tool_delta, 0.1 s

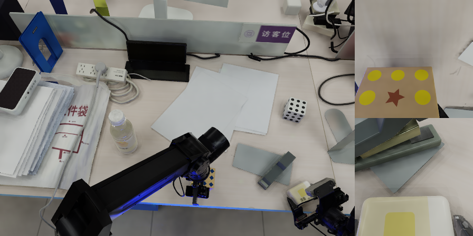R 365 828 198, -35 58 73, 90 0 44, 86. L 68 780 233, 17 98 6, 14 -8 99, 56. Camera 842, 0 88 48, 100 0 0

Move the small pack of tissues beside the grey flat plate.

R499495500503501501502 L483493516508482490488
